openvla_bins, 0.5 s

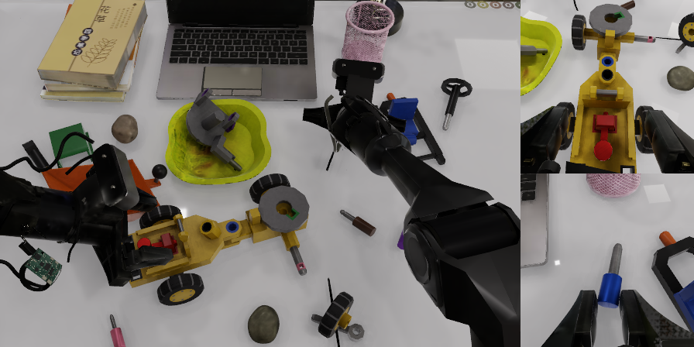R 158 -97 913, 12 -16 98, 99 13 -10, 18. L -139 72 689, 67 19 71, 34 78 -53, 64. Camera 726, 0 -56 -83

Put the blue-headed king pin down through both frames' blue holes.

128 127 127 129 129 127 0 128 128 128 128 128 128 181
